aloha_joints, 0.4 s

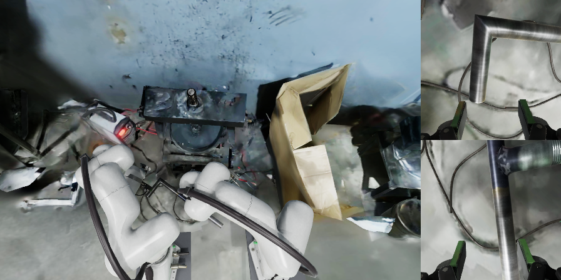R joints 61 73 -9 -111 145 146 -128, 271 75 122, 5 42 -90, 71 -65 -26, 65. L joints 33 74 -8 -106 -34 167 96, 404 410 120, -3 -31 -95, -49 -82 28, 66. Camera -99 42 1668, 48 -3 -88, -4 -100 1
[0.578, 1.298, -0.139, -1.849, -0.589, 2.921, 1.669, 0.72, 1.067, 1.282, -0.165, -1.942, 2.528, 2.554, -2.240, 0.72]

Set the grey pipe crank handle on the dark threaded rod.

[0.601, 1.364, -0.162, -1.817, -0.542, 2.986, 1.766, 0.72, 1.086, 1.359, -0.197, -1.918, 2.577, 2.494, -2.328, 0.71]
